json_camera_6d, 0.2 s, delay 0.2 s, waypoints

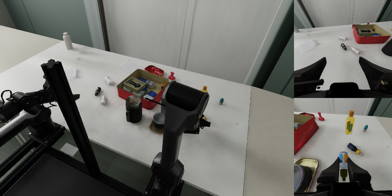R 213 94 868, 25 -2 97, 95 22 -24, 20. L -382 -28 894, 44 -17 88, 85 38 -35, 100. Camera 703, 0 -74 -67
{"right": {"position": [0.213, 0.094, 0.868], "rotation": [0.203, -0.976, -0.077, 0.946, 0.216, -0.244], "gripper": 0.020}, "left": {"position": [-0.382, -0.028, 0.894], "rotation": [0.277, -0.909, -0.311, 0.854, 0.381, -0.353], "gripper": 0.100}}

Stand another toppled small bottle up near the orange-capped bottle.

{"right": {"position": [0.219, 0.089, 0.869], "rotation": [0.310, -0.946, -0.099, 0.911, 0.325, -0.255], "gripper": 0.000}, "left": {"position": [-0.382, -0.028, 0.893], "rotation": [0.277, -0.909, -0.311, 0.854, 0.381, -0.354], "gripper": 0.100}}
